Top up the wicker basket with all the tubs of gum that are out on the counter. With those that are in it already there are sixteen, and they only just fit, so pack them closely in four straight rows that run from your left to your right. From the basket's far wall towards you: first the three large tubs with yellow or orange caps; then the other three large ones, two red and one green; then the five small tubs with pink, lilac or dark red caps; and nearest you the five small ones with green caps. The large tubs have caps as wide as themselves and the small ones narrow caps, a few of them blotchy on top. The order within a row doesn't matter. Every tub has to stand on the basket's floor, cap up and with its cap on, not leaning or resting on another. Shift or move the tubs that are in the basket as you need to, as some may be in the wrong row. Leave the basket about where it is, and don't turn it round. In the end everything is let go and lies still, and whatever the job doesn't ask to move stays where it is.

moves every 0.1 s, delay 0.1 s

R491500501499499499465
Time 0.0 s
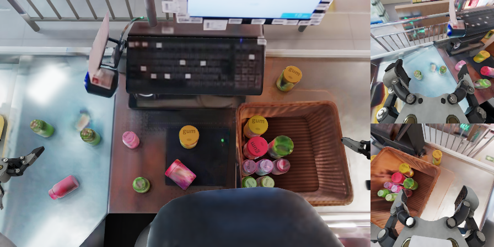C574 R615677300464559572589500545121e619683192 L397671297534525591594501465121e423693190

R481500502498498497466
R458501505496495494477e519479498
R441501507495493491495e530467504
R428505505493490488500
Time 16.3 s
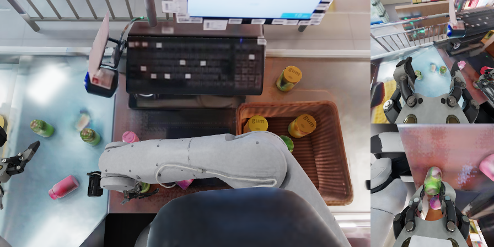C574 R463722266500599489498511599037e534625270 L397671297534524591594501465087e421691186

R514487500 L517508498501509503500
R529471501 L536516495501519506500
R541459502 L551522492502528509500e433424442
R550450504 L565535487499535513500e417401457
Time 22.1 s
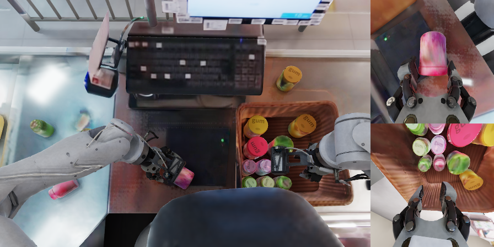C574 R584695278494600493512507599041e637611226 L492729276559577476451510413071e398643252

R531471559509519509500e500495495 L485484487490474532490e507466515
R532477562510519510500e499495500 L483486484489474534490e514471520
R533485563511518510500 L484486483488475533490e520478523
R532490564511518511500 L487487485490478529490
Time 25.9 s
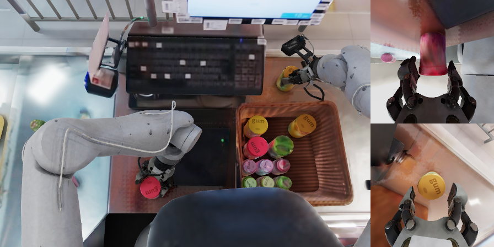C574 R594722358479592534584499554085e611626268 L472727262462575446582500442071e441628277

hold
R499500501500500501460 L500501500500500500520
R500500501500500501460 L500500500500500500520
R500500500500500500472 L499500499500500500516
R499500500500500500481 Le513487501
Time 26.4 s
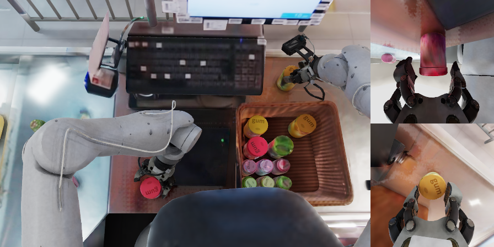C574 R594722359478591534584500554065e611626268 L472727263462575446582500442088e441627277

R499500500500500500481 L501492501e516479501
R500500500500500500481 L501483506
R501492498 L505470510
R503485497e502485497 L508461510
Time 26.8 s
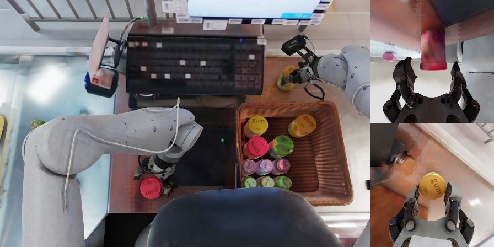C574 R594722358478592534584500554065e611625268 L473723264462575446582500442090e445621277

R515468491500502500490e514474486 L506466508e508468495
R525455483500504499490 L501475503e508469494
R536448476500506500490 L484485501507501494500
R541448471500506500490 L473492499513502487500
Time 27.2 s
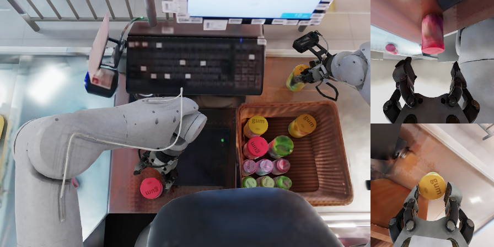C574 R600709353480592533586501551065e617617261 L474712266463577448581499442090e443609274

R545449469500507500490 L458496496519503481500
R543450468500508501490 L450499493523504477500e407469447
R541451469501508501490 L446500490523504475500
R539451470501507501490 L448502490523504475500
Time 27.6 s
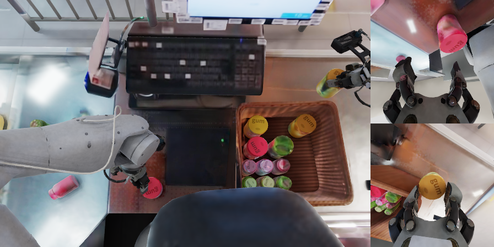C574 R617690339484593533591501542065e629609243 L457712268487596476576494435090e414599258

R523456474501507500490 L449504490523503474500
R508460479501507500490e514507470 L451505490523502473500e436533363
R481468485501505499490e507502483 L454507492525501472500e486485404
R463473492501506498490 L447506495530504469500e509464437
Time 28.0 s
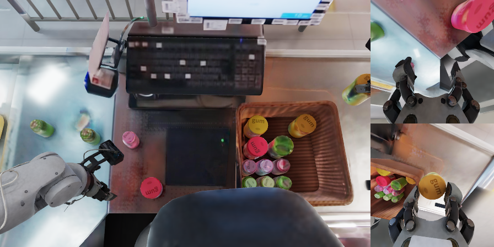C574 R624675328488593534595500532065e635609230 L439714267518598504569491428090e384602221

R443481496500504497490 L433506488532504465500e508474452
R432486500500503496490 L425505481531504464500e500497465
R456494500500500497490 L437502474523503470500e496506476
R458495494500501497490 L435503468524504469500e488530484
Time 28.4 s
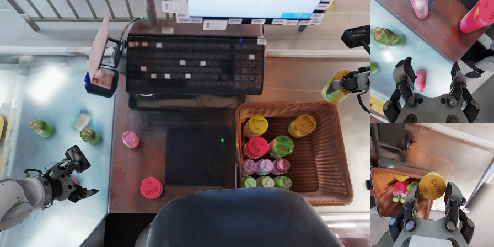C574 R603668327494594535597497524065e632603231 L425716272546583532562496422090e384598209

R447493490500506498490 L432505470526505467500e480557491
R445490479502504500490 L436508474524505470500e480572495
R461491472503505501490 L441509476522506472500e483583496
R477501469503505503490 L456511479516504480500e490571496
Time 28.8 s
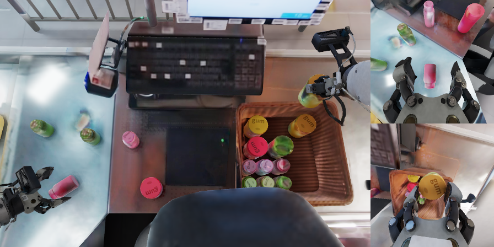C574 R586666322498593536599496516065e629598233 L406715268571551548556499417090e380611206

R485509471503504503490e516519485 L470510488510502487500e496553497
R492534477502504503490 L488507498504500496500
R493552483502502503490 L497502503
R497558487
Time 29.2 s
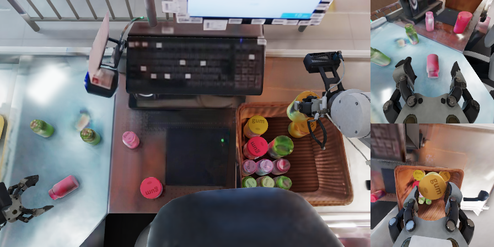C574 R580673313497591541600499509065e634605229 L396717263579534551554500416090e378629205

R498553492
R500536497
R501525496
R501511499
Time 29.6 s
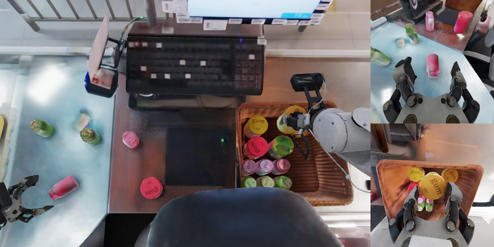C574 R579690310496591541600500509065e636611231 L396717263579534551554500416090e378629205

R500505499
hold
hold
hold
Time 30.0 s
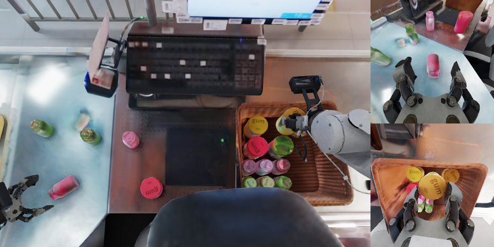C574 R579692310496592540600500508065e636612232 L396717264579534551554501416090e378629205

hold
R500507504 L502506502500500500480
R500514507 L504512503500499500480
R500526505 L506520505500499500487
R500533502 L507526506
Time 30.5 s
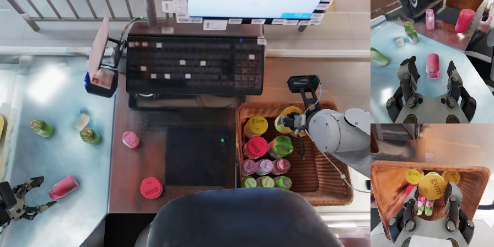C574 R579696312496591541600500509065e635613234 L398721264579534552555500416071e378632205

R500538499 L508527506
R500538499 L508525506
R500537499 L506518505
R500536499 L504512503e504516495
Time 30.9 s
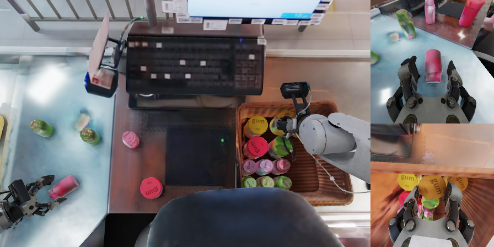C574 R579710313496591541600500509065e633616240 L401731267579534552555500416070e379641205

R500527499 L500506501e502510494
R501519499 L499503499
R500509500 L499501498
R500503500
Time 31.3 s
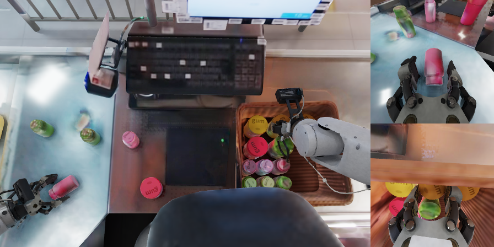C574 R579719313496591541600500509065e632619244 L402733267579533552555501416070e380645204

hold
hold
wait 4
R500501499499500500514
hold
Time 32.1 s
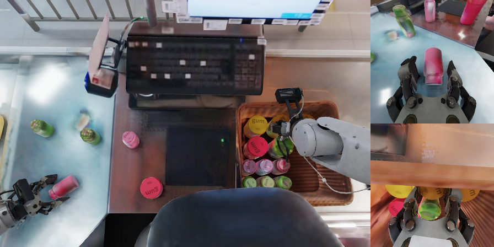C574 R579719313496591541600500509065e632619244 L402733267579534552555501416070e380644204

hold
R501499500501500500493
R501491500501500500491
R501483500500500500494
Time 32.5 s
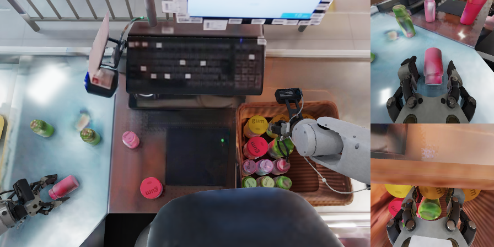C574 R579719312496592540600500509072e632619244 L401733267579534552555501416070e380644204

R497462500501499500500
R494446500501498499500
R483437496502493499500e499472484
R474436492503489498500
